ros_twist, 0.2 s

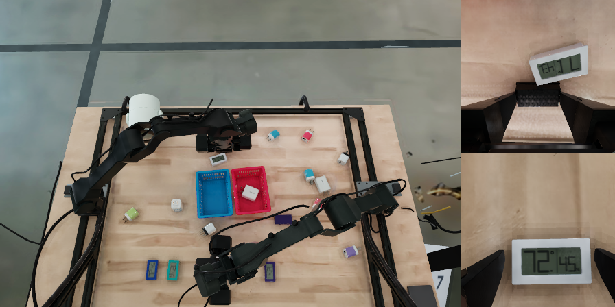R -201 60 18, 1 41 -91, 100 -1 0, 69. L 218 29 16, 20 2 -98, -6 100 1, 55. Camera -273 -5 1031, 42 1 -91, 0 -100 -1

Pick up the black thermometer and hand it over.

right_twist: {linear: {x: 0.002, y: -0.014, z: 0.052}, angular: {x: 0.00, y: 0.00, z: 0.00}}
right_gripper: {position: 0.071}
left_twist: {linear: {x: -0.005, y: 0.000, z: 0.055}, angular: {x: 0.00, y: 0.00, z: 0.00}}
left_gripper: {position: 0.043}
